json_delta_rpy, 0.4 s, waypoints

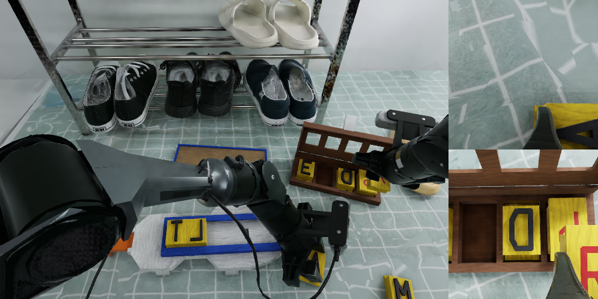R 346 -279 93, 47 -16 -87, -32 -95 0, 36. L 196 -129 32, -19 -55 -81, -94 35 -2, 47. Camera 2 35 527, 69 0 -72, -1 -100 0

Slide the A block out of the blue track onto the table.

{"right": {"grip": 0.27}, "left": {"position": {"x": -3.7, "y": 1.7, "z": -2.7}, "rotation": {"roll": 0.1, "pitch": 0.6, "yaw": 0.1}, "grip": 0.38}}
